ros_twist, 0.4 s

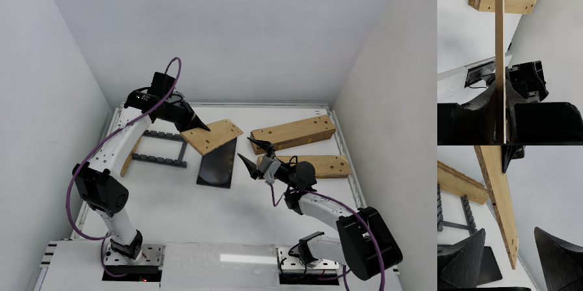R 287 -79 294, 41 87 25, 57 -47 67, 60. L 341 55 324, 26 -69 -67, 36 -57 74, 8. Camera -178 -6 972, 57 2 -82, 2 -100 -1

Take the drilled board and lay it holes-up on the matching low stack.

right_twist: {linear: {x: 0.033, y: 0.078, z: 0.010}, angular: {x: -0.06, y: -0.12, z: 0.03}}
right_gripper: {position: 0.060}
left_twist: {linear: {x: -0.003, y: 0.003, z: 0.003}, angular: {x: -0.07, y: 0.06, z: 0.03}}
left_gripper: {position: 0.000}
